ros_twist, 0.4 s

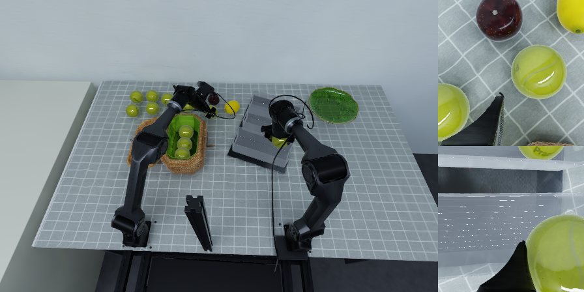R 348 -249 141, 9 -23 -97, -33 -93 19, 62. L 546 72 91, 38 -28 -88, -64 -77 -2, 92. Camera -166 -21 934, 52 2 -86, 3 -100 -1

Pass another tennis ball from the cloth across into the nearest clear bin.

right_twist: {linear: {x: 0.001, y: 0.001, z: -0.001}, angular: {x: -0.01, y: 0.01, z: 0.00}}
right_gripper: {position: 0.030}
left_twist: {linear: {x: 0.000, y: 0.000, z: -0.001}, angular: {x: 0.00, y: 0.00, z: 0.00}}
left_gripper: {position: 0.092}
